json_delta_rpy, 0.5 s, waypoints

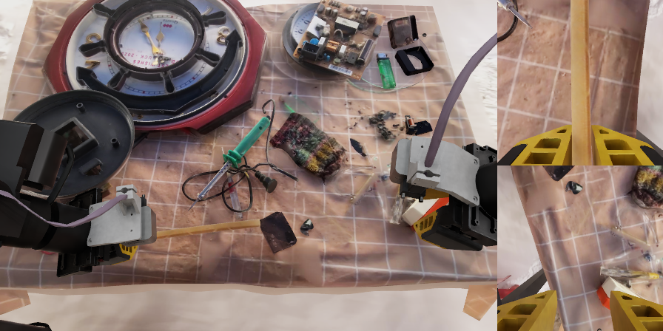R 199 -198 148, 8 36 -93, 98 -22 0, 35. L 167 192 51, 9 -45 -89, -98 -19 -1, 10. Camera 54 3 556, 43 4 -90, 5 -100 -2

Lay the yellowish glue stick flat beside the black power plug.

{"right": {"position": {"x": -0.1, "y": -0.2, "z": 0.1}, "grip": 0.39}, "left": {"position": {"x": -20.7, "y": 15.3, "z": -26.0}, "rotation": {"roll": 1.1, "pitch": 1.0, "yaw": 3.3}, "grip": 0.00}}
